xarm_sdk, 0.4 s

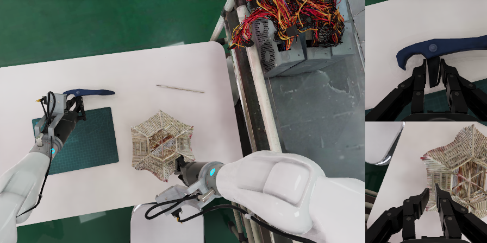R 344 -34 207, -12 25 -96, 84 55 4, 10. L 592 332 40, 65 -1 -76, -9 -99 -6, 20. Camera 452 1 865, 7 -7 -100, -1 -100 7
right.set_servo_cartesian([344.2, -34.0, 206.6, 177.4, -15.9, 123.9])
right.set_gripper_position(84)
left.set_servo_cartesian([592.2, 331.8, 39.9, -175.5, -40.5, -8.0])
left.set_gripper_position(180)

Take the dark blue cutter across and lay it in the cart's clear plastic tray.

right.set_servo_cartesian([344.1, -34.1, 206.5, 177.4, -15.9, 123.8])
right.set_gripper_position(76)
left.set_servo_cartesian([594.6, 332.8, 45.4, -175.4, -41.0, -8.1])
left.set_gripper_position(119)
